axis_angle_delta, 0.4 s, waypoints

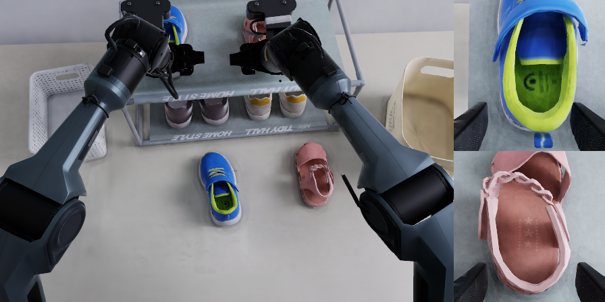R 508 -73 216, 55 5 -83, 9 -100 1, 69. L 489 132 228, 52 3 -86, 4 -100 -1, 70. Camera 9 8 855, 43 0 -90, 0 -100 0

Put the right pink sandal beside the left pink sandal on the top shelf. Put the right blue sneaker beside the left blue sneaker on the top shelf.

right position: -5.1 -1.1 2.7; rotation: 0.40 -0.88 0.26 5.2; gripper: 7.1
left position: -5.5 -2.0 1.5; rotation: -0.01 -0.97 0.25 4.0; gripper: 7.1
